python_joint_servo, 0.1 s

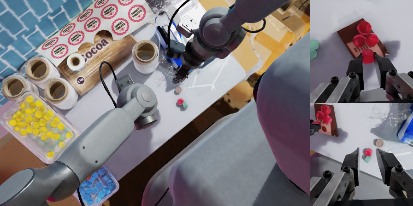R joints -4 46 -88 101 115 -15 28, 268 -76 133, 0 31 -95, 30 -91 -30, 26. L joints 24 -61 70 -88 -113 20 -56, 256 78 58, 0 0 -100, -22 -97 0, 15. Camera 101 143 1280, 13 -10 -99, -62 -78 0
right.servo_j([-0.071, 0.794, -1.527, 1.768, 2.004, -0.263, 0.485])
right.gripper.move(0.026)
left.servo_j([0.413, -1.059, 1.218, -1.541, -1.973, 0.353, -0.975])
left.gripper.move(0.015)

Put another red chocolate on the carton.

right.gripper.move(0.027)
left.servo_j([0.419, -1.067, 1.220, -1.523, -1.965, 0.355, -0.967])
left.gripper.move(0.009)
